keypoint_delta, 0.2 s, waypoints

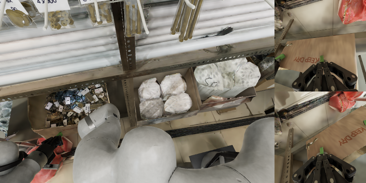R -232 885 206, -32 83 47, -94 -35 -2, 0. L -455 885 151, 12 66 74, -98 20 -3, 0. Camera 1002, 0 90 44, 100 0 0

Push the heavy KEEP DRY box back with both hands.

R501504496498496506498496506 L501502497505496503496497502
